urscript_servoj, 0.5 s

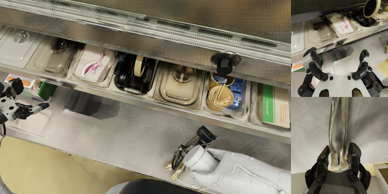R joints -137 64 131 -126 125 36 -31, 344 -113 27, 29 5 -96, -44 -88 -18, 59. L joints 91 -55 -153 -121 1 -29 -82, 356 452 301, 89 -36 -29, -37 -93 1, 120. Camera 182 27 864, 41 11 -91, 26 -97 0
servoj([-2.3903, 1.1126, 2.2805, -2.1904, 2.1736, 0.6228, -0.5429]) # right
rq_move(130) # right
servoj([1.5840, -0.9668, -2.6667, -2.1087, 0.0172, -0.5109, -1.4243]) # left
rq_move(0) # left

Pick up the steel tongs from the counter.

servoj([-2.4307, 1.2522, 2.3519, -2.1054, 2.4528, 0.5551, -0.7083]) # right
rq_move(212) # right
